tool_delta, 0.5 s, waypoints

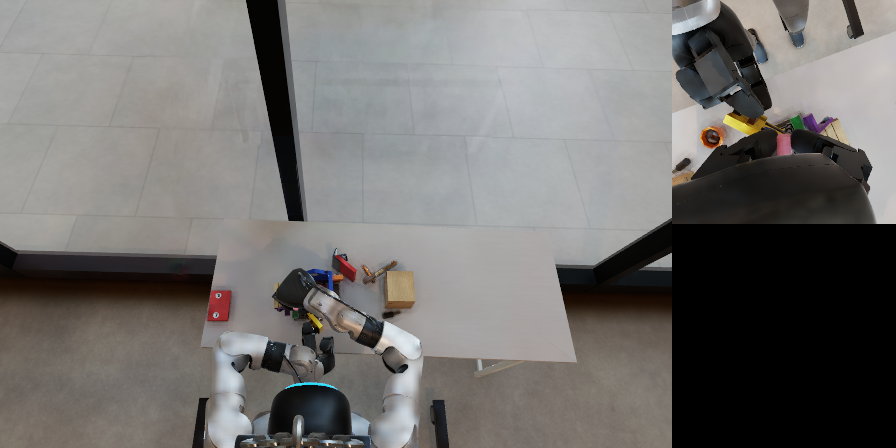R -79 949 257, 1 98 -18, -93 8 37, 11, tips -19 80 126, -19 96 121, -51 43 53. L -56 1000 222, -20 0 98, -1 100 -1, 23, tips 19 66 126, 15 91 124, 47 33 51. Camera 1110, 1 89 45, 100 -2 0

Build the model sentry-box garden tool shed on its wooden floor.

R498501509500500500489t500500500i500501500 L500500500500500500477t500500500i500500500
